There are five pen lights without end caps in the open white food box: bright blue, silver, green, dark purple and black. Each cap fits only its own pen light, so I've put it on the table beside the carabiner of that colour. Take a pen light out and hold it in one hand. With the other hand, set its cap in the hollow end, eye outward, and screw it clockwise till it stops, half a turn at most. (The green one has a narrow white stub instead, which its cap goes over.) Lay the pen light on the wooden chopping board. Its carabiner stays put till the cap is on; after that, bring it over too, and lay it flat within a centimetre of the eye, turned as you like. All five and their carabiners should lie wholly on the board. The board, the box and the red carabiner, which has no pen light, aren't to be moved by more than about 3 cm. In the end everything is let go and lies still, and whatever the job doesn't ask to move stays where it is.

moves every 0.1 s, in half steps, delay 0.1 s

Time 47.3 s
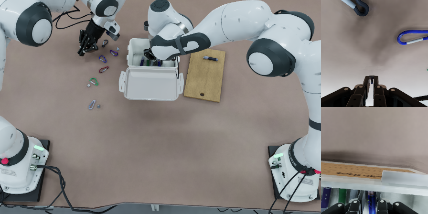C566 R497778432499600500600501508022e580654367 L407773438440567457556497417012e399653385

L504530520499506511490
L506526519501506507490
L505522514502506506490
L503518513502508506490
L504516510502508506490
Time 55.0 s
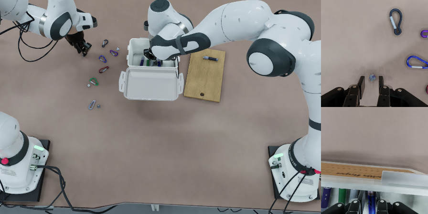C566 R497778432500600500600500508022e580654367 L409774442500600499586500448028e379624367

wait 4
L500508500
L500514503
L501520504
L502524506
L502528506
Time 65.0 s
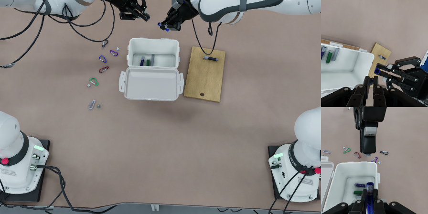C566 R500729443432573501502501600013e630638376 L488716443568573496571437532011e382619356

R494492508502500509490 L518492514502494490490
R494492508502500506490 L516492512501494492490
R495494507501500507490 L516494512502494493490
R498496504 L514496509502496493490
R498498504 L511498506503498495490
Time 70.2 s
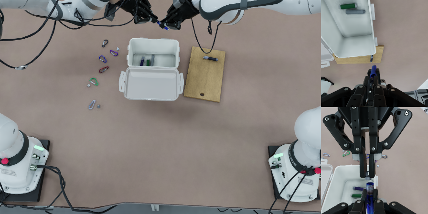C566 R499728445429570501502500600013e631640377 L495720444570571499511491599011e387622360

L513520499
L520522498
L523522499
L524520500
R497496497 L523518499
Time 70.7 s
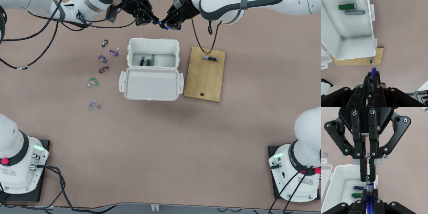C566 R500729445429571501502500600013e631640377 L497723444570571499510491599011e388623361

R496494498 L520516496
R496494498 L517514495531534499490
R495492497 L517514493564568500490
R495492497 L517516493591596497490
R493492495 L517516493602608498490
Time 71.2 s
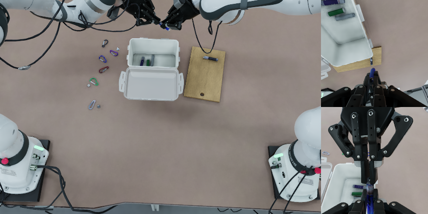C566 R501729445430571501502500600013e630640377 L498724445569572500533468589011e388624362

R492492494 L517516493606614497490
R491490492 L516516491609618497490
R488490492 L516516491609618497490
R488490492 L516516491611620498490
R488490492 L515516490612620497490
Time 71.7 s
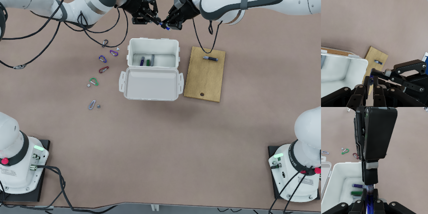C566 R501729445430571502502500600013e631639377 L498724445569572500572431510011e386625364

R488488492 L515516490612620497490
R486488491 L515514490612620497490
R486488491 L516516488612620497490
R485488489 L516518488612620497490
R485488489 L516518488611618495490
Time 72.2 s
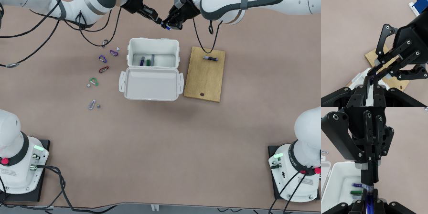C566 R501729446430572502502500600013e630639377 L499724445569573500543459420011e383626368

R485488489 L515516487611618495490
R484488488 L515516487611616495490
R484488488 L500500500500500500490
R484488488 L500500500500500500490
R484488488 L499498499484484500490
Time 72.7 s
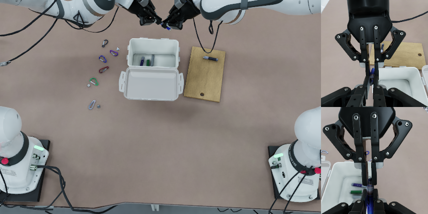C566 R502729446430572502503500600013e630639377 L499724445569572500496503400011e379627371

R484488488 L497498497489488502490
R484490488 L496496496496494501490
R484490488 L495496494
R484490488 L495496494
R484492488 L492496494
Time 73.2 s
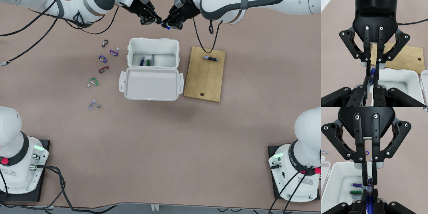C566 R502729446430572502503499600013e630639377 L499724446569572500501499400011e379627371

R484492488 L491496492
R484492488 L489496491
R484494488 L489496491
R482494486 L491496490507508502490
R484494485 L489498488515518502490
R484494485 L489498488525526502490
R484496485 L489498488530532500490
R484496485 L489498488531534502490
R485496486 L500500500500500500490
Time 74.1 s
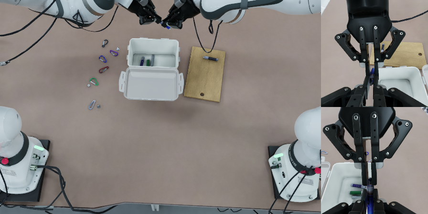C566 R501728446430571503503499600013e630639377 L499723446569572501490510401011e379627370

R487498485 L500500500500500500490
R487500485
R487500485
R487500485
R487500485 L497498500
R487500485 L494494500
R487500485 L492490499501502499521
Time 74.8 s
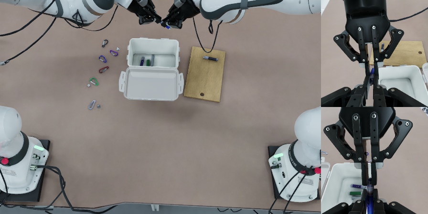C566 R501728446430571503503498600013e630639376 L499723446569573501491509401011e379627370

R487500485 L489488499501502499521
R487500485 L479478500501502499521
R489500488 L471470494500502500512
R518522481495502494490 L465464488
R544542472494502484490 L459460490
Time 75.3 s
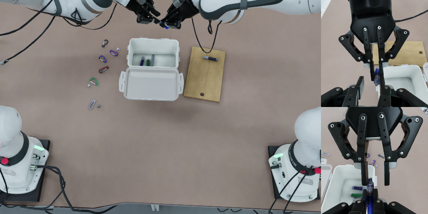C566 R499726445429571502502499600013e630638376 L497721447569572500491509401032e378626370

R570564462494504476490 L455454492
R571564466494502476490 L459460493
R589572464496504471490 L445492492501504501500
R599568473498506470490 L434528483499510501500
R609568475499506466490 L425558478496514501500
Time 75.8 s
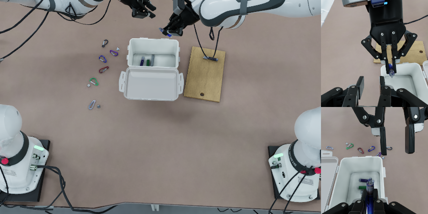C566 R504734438435576500503503600013e629635373 L492718450568573502491510401032e375624368

R596554485500506470490 L436552476496512501500
R599554485499506469490 L439554479496512498500
R602556482501506467490 L443556481495514497500
R606564478501506465490 L439564482495516497500
R592554486503506470490 L450552483493512495500
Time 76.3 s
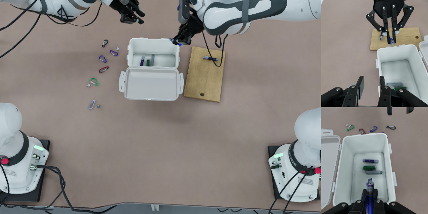C566 R516743432446584499506506600013e628630368 L480728450566575497485509401032e372625370

R592554483502504469490 L448556487495512497500
R596554482503504468490 L447560485495514497500
R605560479504504465490 L441568485495516497500
R592550486503504470490 L451554484496514496500
R593550482503504468490 L450560486497516497500
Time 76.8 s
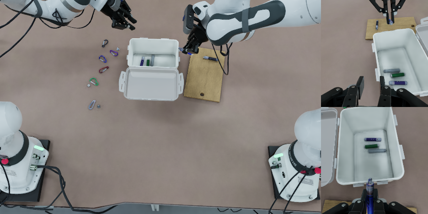C566 R527751427458591499510506599013e625627363 L470739451566575492481506402032e368629375

R596552479503504468490 L449564484496516498500
R605558477504504465490 L443574484496518498500
R589546483503502470490 L454558484496516498500
R590544481503502470490 L454560487497516497500
R590544481503504468490 L455562489497518497500
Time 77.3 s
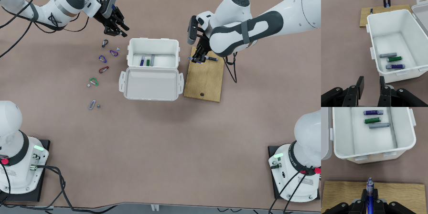C566 R537759422470595499514506599013e622625360 L461752451564576488476504403032e364634380

R598550478504504465490 L452568491496518496500
R583540482503502470490 L464552492496516496500
R579534484502502469490 L469550495495516494500
R574530488503502468490 L472546495495518494500
R573528492504504465490 L475542496496518496500
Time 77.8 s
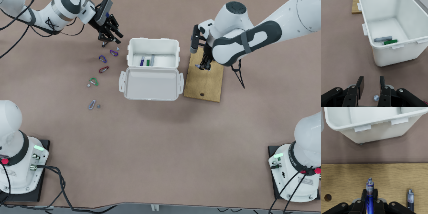C566 R546766417485599498518505598013e618624358 L453763451562576482470502405032e362639385

R564532494503502470490 L479536494498518494500
R555532496504500475490 L486528493498516494500
R549532502504500480490 L492520491498516494500
R545528506504498483490 L496512493498514494500
R541528507502498487490 L499510493498512494500
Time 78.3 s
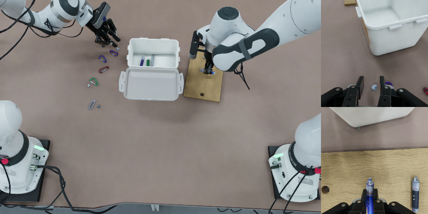C566 R551770415495600499521502598013e615624357 L450770452561576478465501406032e360644389

R538528507501498489490 L501510492499510496500
R535530506502498490490 L504514489499508496500
R532532506501496492490 L504514489499508496500
R529536506501496492490 L505510490500508494500
R528536505501496492490 L505506490502508496500
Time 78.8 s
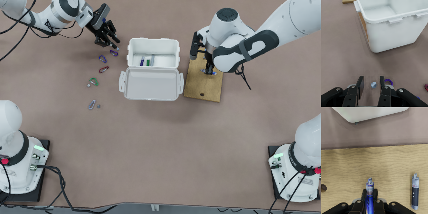C566 R552771415497600500522501598013e614624357 L449773452561575476464500407032e360646390

R528534507501496492490 L505502493502508496500
R525530507502496493490 L505498493502508496500
R525528510500496494490 L505498493502508496500
R523526511500496494490 L505498493502508496500
R523524511502496496490 L503498492500506497500
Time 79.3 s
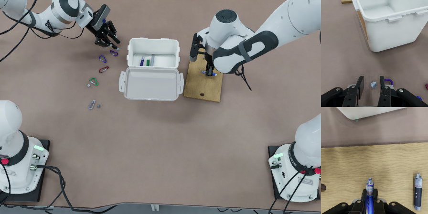C566 R553773415498600499521501598013e614625358 L449773452562575476463501407032e360647390

R519522510 L502498493
R512516508 L502498496
R502508506
R496502504
R494496505
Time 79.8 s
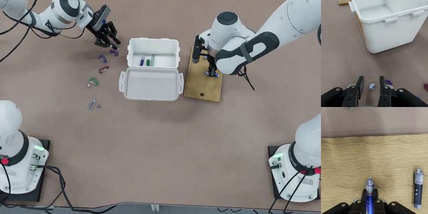C566 R556776416500600499520501598013e614626360 L450773451562574475461501408032e360647390

R496494504
R499496501
hold
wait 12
R500502497 L503504503499498499491
R500506497 L502510506497496500491
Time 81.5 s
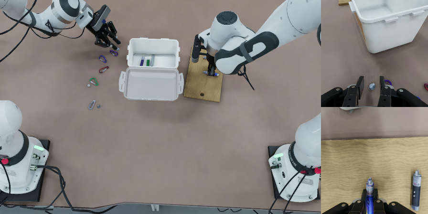C566 R555776417499600500520500598013e614626360 L450773451562574475461501408032e360648391

R500508497 L504516507497498500491
R500508497 L504522507
R500510500 L504522504
R499510501 L501520499
R499510501500500500514 L500514500
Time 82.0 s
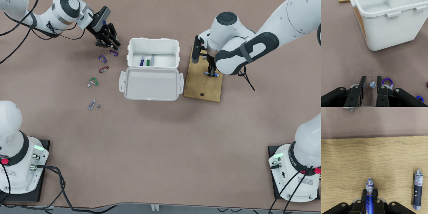C566 R556776416500600500520500598013e614626360 L450776451562574474462500408023e360649392

R499510501500500500510 L500508500
R499510501500500500510 L501504504
R499510501 L501502504
R498492504 L501502504
R498472504 L501502504
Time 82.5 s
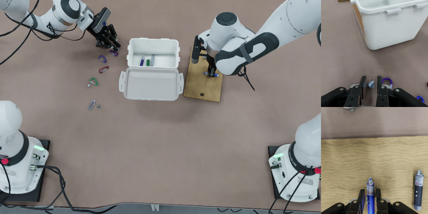C566 R555776416500600500520500598023e614626360 L450777451562574474462499408023e360650392

R497442505 L501502504
R495412507
R498388504
R504402502 L499504501
R487408503497508500500 L499504501
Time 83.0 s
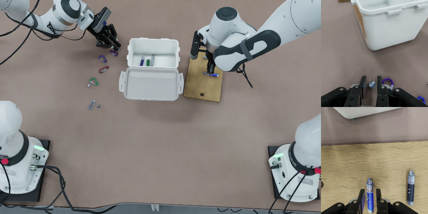C566 R553766417500600501521499598023e615623356 L450777451562574474462499408023e360650392

R467416502497518503500
R460434500496520504500
R442442504495530507500
R426448507494538508500
R435458505494534508500
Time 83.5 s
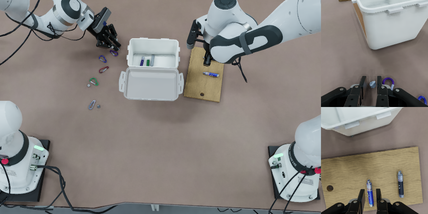C566 R547756419498600504534497594023e615620350 L450777451562574474462500408023e360650392

R425458505492536509500
R417462509491540511500
R429470507490534509500
R419474511490536509500
R411480514489540512500
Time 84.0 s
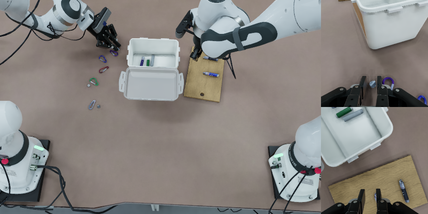C566 R535749421495600505554498584023e612621350 L450777451562574474462500408023e360650392

R426486512488534511500
R417492515488536511500
R411496517487538512500
R423498515488532511500
R415504516488534511500
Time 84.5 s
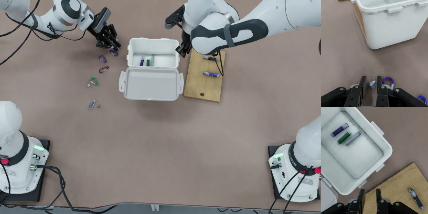C566 R522747424490599506571503570023e608624354 L450777451562574474462500408023e360650392

R410510519488540511500
R424510517488534508500
R418518519488534511500
R412526522488538511500
R428524521490532509500
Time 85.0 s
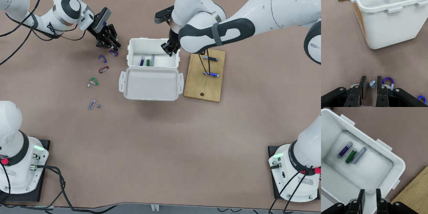C566 R509749425486599505585509552023e602629359 L450777451562574474462500408023e360650392

R422532524490534509500
R415540525489538512500
R428534524491532511500
R421540525492534512500
R416544526489538512500
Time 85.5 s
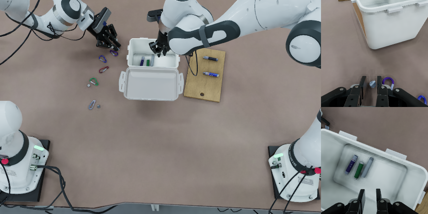C566 R498756427482598505593515533023e595637363 L450777451562574474462500408023e360650392

R429534525491532511500
R425536524489536512500
R428534524489538512500
R438526520489532512500
R442524519488536513500
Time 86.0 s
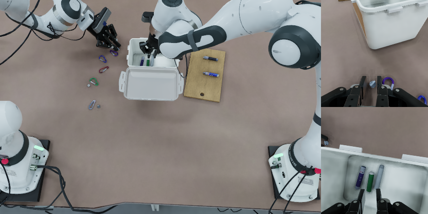C566 R487762430479598506597520511023e589644366 L450777451562574474462500408023e360650392

R446520518486538515500
R456514517488534513500
R462516515489530512500
R468516512489528512500
R471516510491526511500
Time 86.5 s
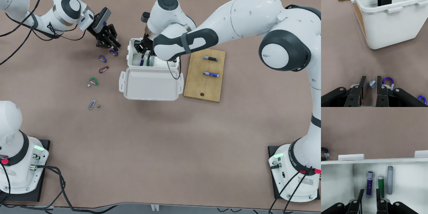C566 R481766431475596506596526491023e585649367 L450777451562574474462500408023e360650392

R477516510491518508500
R481518509494512505500
R483518507494506505500
R484518509495504507500
R485514508495504507500
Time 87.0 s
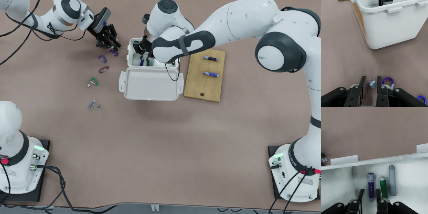C566 R480769431474596507595527484023e584651368 L450777451562574474462500408023e360650392

R485508508496504504500
R485504508496502504500
R485500508496502504500
R487498506496502504500
R488500508496502504500
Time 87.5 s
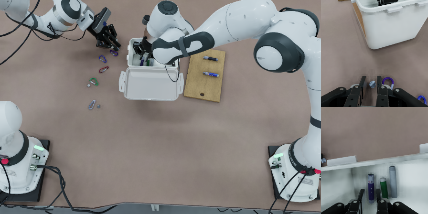C566 R480770432473596507594528483023e583652368 L450777451562574474462500408023e360650392

R490502506
R493502504
R497502500
R501502499
R504500499
